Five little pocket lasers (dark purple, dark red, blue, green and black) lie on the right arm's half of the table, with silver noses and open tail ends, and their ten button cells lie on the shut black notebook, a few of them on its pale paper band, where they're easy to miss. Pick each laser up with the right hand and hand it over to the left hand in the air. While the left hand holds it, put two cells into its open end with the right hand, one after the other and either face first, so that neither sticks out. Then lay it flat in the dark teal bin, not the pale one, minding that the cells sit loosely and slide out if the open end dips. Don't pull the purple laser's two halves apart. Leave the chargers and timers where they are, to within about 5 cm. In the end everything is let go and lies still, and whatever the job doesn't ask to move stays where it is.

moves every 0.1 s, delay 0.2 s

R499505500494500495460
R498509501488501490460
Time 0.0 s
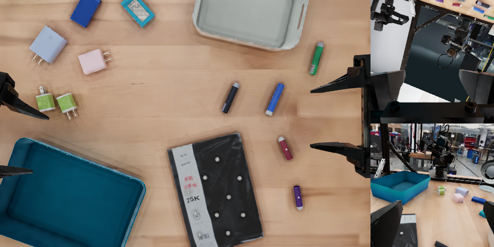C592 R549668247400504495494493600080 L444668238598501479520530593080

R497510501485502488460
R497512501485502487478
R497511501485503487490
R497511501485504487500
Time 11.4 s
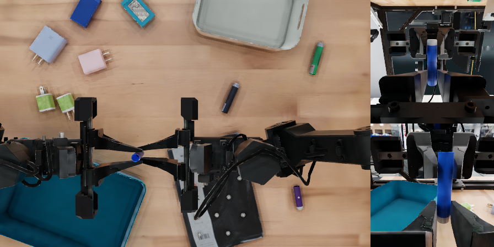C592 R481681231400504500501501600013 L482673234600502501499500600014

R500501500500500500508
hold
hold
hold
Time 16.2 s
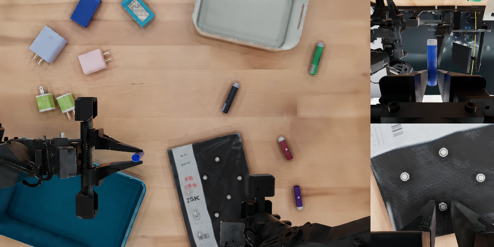C592 R527712198479598502502498600011 L482673233600502501499500600014

R500501501500500499494
R499500501500500500494
R497491502
R495482505
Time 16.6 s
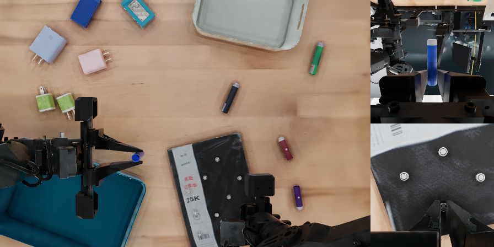C592 R527712198479598502502498600006 L482673233600502501499500600014

R484469515499501502494
R476462523498500504494
R469460529498500506494
R469462530498500507494
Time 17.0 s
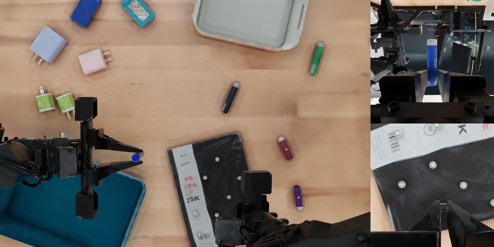C592 R523704202478598502502499600006 L482673233600502501499500600014

R467462530499500508494
R465463532499500508494
R465464532500500507494
R465465531501500507494
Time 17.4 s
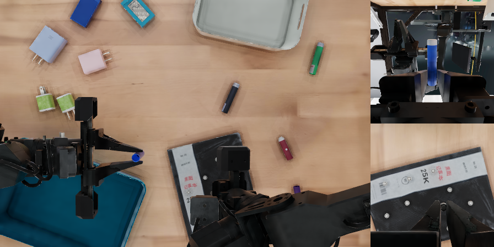C592 R508687215467595499502502600006 L482673233600502501499500600014

R464464530502500508494
R464464529501500508494
R468467524502500507494
R472471520502501506494
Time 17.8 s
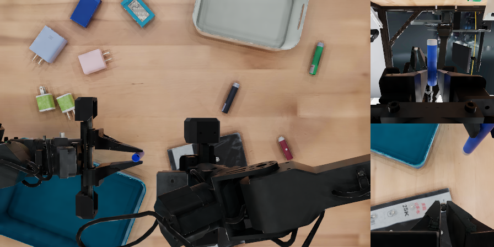C592 R494675225459591500502501600006 L482673233600502501499500600014

R481480510501500503494
R488485505
R495493502
R498497501
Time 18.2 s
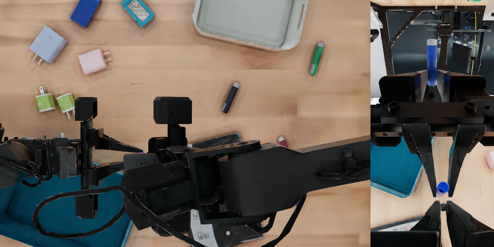C592 R484665232453588501502500600006 L482673233600502501499500600014

hold
hold
hold
hold
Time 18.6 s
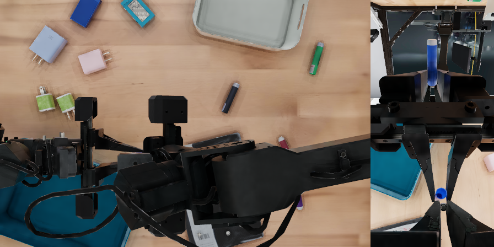C592 R483664232453588501502500600006 L482673233600503501499500600014

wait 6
R496501500
R492502500
R491503499501500500494
R492504500
R496503500
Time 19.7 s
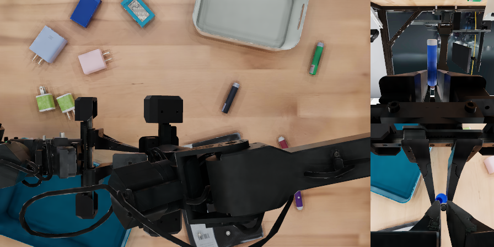C592 R481665232454589501502500600006 L482673233600503501499500600014

hold
R500500501501501500514
R500500500501500500510
R500500500500500500507
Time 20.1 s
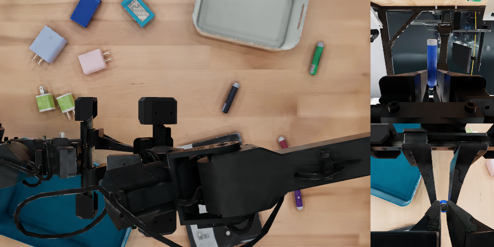C592 R480666231454589502502499600007 L482673233600502501499500600014

hold
hold
hold
R509503499
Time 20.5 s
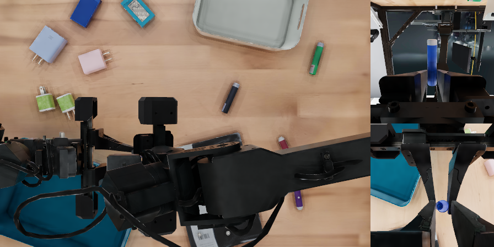C592 R480666231454589502502499600016 L482673233600502501499500600014

R519507497
R526514494499500499500
R529519492499500496500
R530521491499500495500
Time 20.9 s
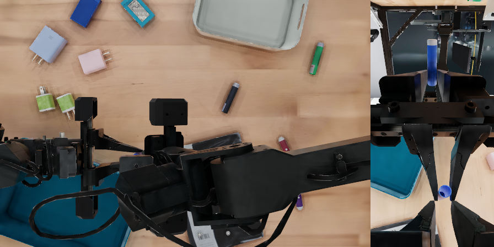C592 R485668231454589502502499600016 L482673233600502501499500600014

R519511494
R517513494499500497500
R522518492499500496500
R528523489499500495500
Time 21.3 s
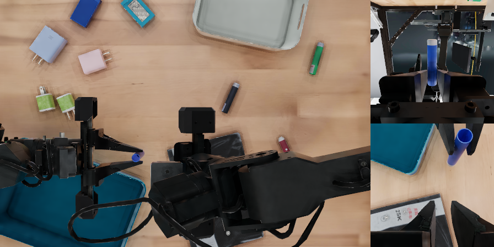C592 R495674228458591501501500600016 L482673233600502501499500600014

R519516493500500496500
R518515493500500497500
R522520491499500496500
R526524489499500495500
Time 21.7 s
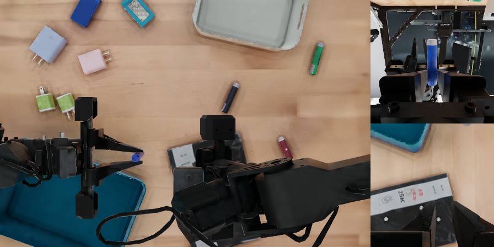C592 R504681225464593501501500600016 L482673233600502501499500600014

R518516493500500496500
R517516493500500497500
R521521491500500496500
R524525490500500495500
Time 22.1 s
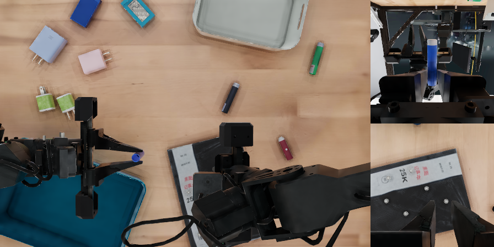C592 R512689222469595500501500600016 L482673233600502501499500600014

R517517493500500496500
R513514495500500497500
R511514496
R512515495501500498500
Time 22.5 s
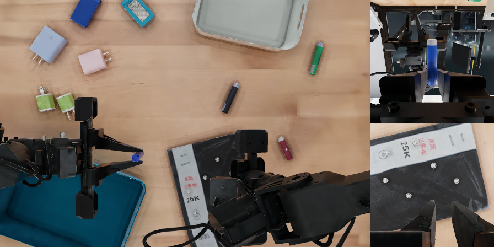C592 R520696219475597501501499600016 L482673233600502501499500600014

R509511496501500498500
R507509497
R505507499500501498500
R504506499
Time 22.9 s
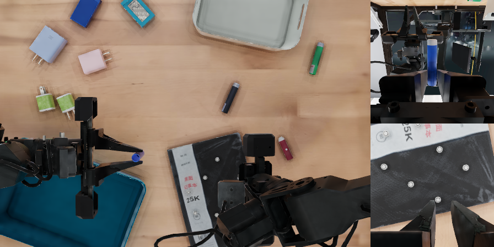C592 R525701217477597501501499600016 L482673233600502501499500600014

R502505499
R502505499
R502505499
R503505499500500499500
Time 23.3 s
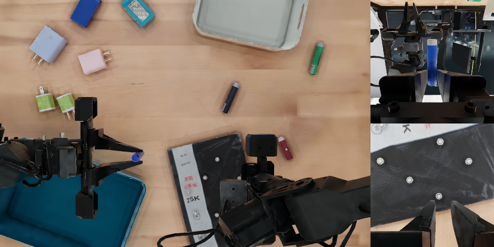C592 R526703217478598502502498600016 L482673233600502501499500600014

R502505499
R501503500
hold
hold
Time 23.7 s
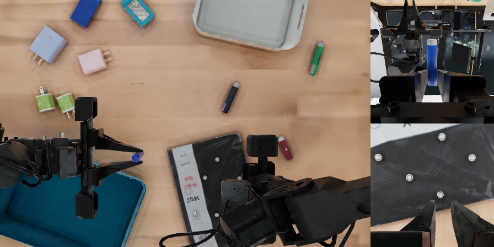C592 R527705216479598502502498600016 L482673233600502501499500600014

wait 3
R497505501
R495511499
R495515499
R496515500
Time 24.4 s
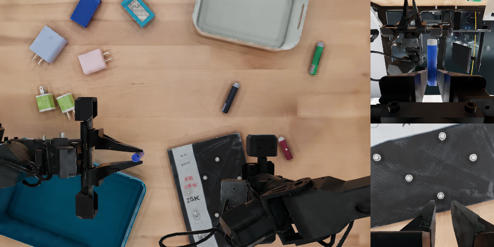C592 R526706216479598502502498600016 L482673233600502501499500600014

R498511500
R500507500
R501503500500500499484
R500500500500499499484
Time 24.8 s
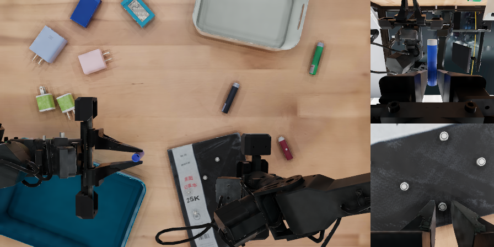C592 R525711217479598502502498600016 L482673233600502501499500600014

R500500500500499500494
R500500500500500500494
R500501500500500500494
R498492501
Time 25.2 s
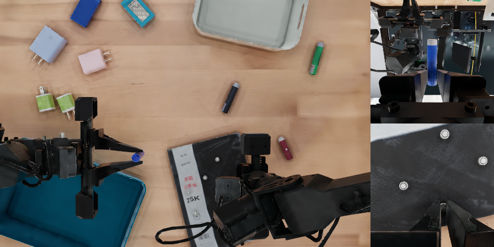C592 R525712217479598502502498600006 L482673233600502501499500600014

R496484502
R487471506500500502494
R478462510499500505494
R471458514499500507494
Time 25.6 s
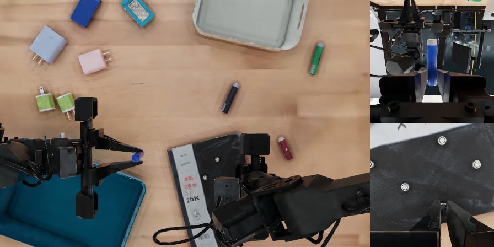C592 R524708217479598502502498600006 L482673233600502501499500600014

R468459515499500507494
R465460516499500508494
R465462516500500508494
R465462515500500508494
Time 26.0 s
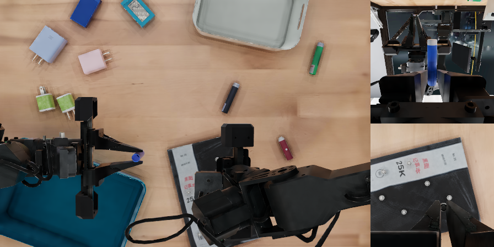C592 R510690223470595500502500600006 L482673233600502501499500600014

R465462515500500508494
R464463514501500508494
R464463514502500508494
R470468510501499506494
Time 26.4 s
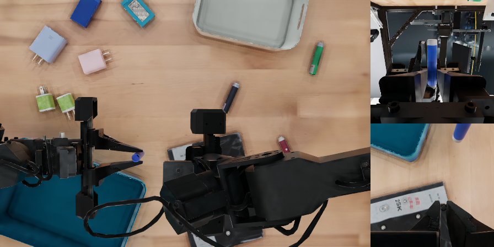C592 R495676229460592500502501600006 L482673233600502501499500600014

R475473509501500505494
R483482505
R489487501
R496493500
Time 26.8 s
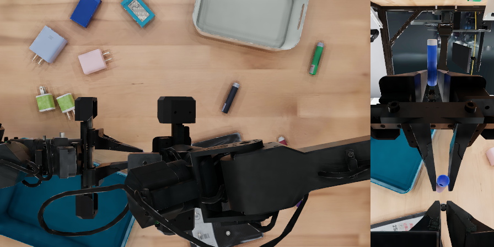C592 R485666231454589501502500600006 L482673233600502501499500600014

R499498500
hold
hold
hold
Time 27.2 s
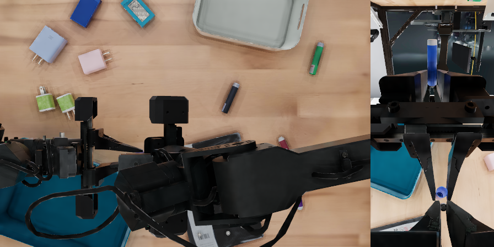C592 R483664231454589501502500600006 L482673233600502501499500600014

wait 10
R497501501
R494501501
R493501500
R495500499501500500494
R496502500
R496502501
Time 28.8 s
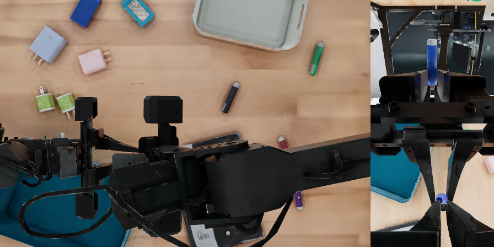C592 R481665232454589501502499600006 L482673233600502501499500600014

R495503500
R496502500
hold
hold
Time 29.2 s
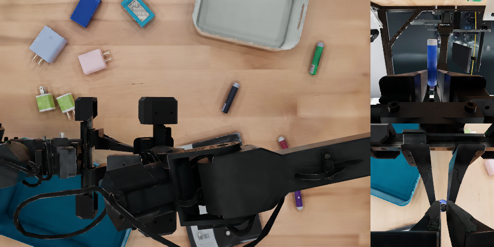C592 R480665231454589502502499600006 L482673233600502501499500600014

R500500500500501500514
R500500499500500500510
R500500499500500501507
hold
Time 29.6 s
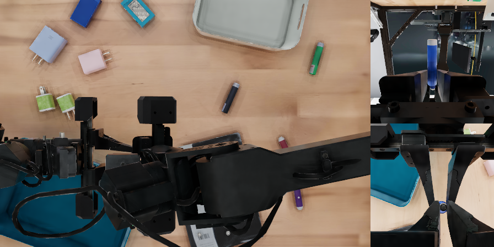C592 R479666232454589502502498600011 L482673233600502501499500600014

hold
hold
hold
hold
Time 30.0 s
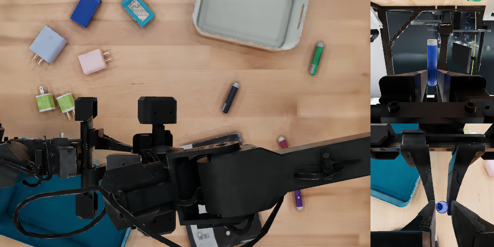C592 R479666231453588502502499600015 L482673233600502501499500600014

hold
hold
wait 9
R509502498499501499510
R519506495498502498510
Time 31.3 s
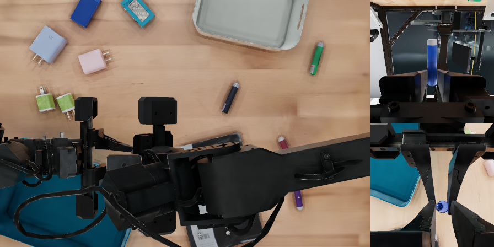C592 R480666231453588502502498600015 L482673233600502501499500600014

R527512492494508496506 L493501496501502503490
R531515489491512495500 L486502494501503507490
R522510491492509496500 L489503495501502506490
R521510491492509495500 L490504492502504510490
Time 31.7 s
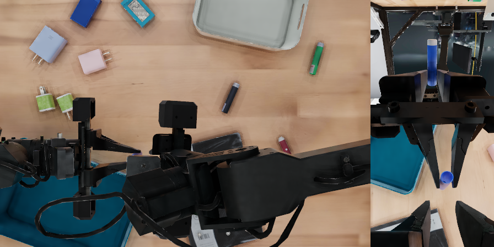C592 R488668230457590502509503600024 L481672233600505500500499600014

R527513489491512494500 L488505487502506514490
R522511491493510495500 L490505489502505512490
R522511491494510495500 L491504489502504511490
R526513489493512494500 L490505487502505514490
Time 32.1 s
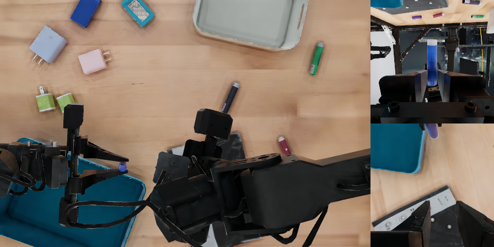C592 R497672226463593498525512596024 L476675229598520494507497600014

R522512490494510495500 L492505489502504512490
R521512490494511495500 L492505489501504511490
R526514489494513494500 L490506485502505514490
R522511491495511494500 L492506488502504512490
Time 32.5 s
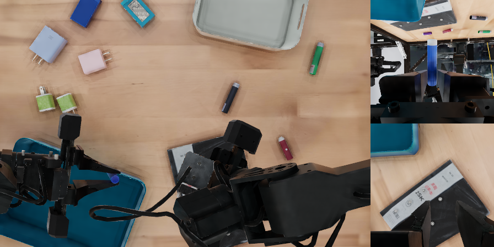C592 R506677223469595496540517590024 L472676224593536489513497599014

R522511491496511494500 L492507488502504512490
R526513489495513494500 L491508486503504514490
R521512490496511495500 L493506487502503511490
R521513491496511494500 L493507488502503512490
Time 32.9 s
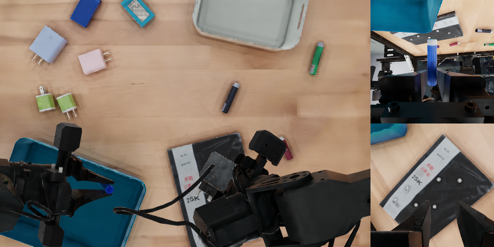C592 R516681219476597495556518581024 L469678219584552485519497598014

R526515490496513493500 L492509486503504515490
R523512490497511494500 L493507488503503512490
R522512490498512495500 L493509488503503512490
R525515488497514494500 L492510486504503515490
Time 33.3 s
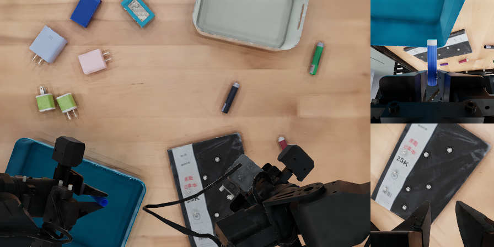C592 R525687216483598494570516569024 L466681214572567483525498597014

R521513490498512495500 L493508490503502512490
R521513491499511495500 L493508489503502512490
R525515489499514494500 L493511487504503515490
R521514490499512494500 L494508488503502512490
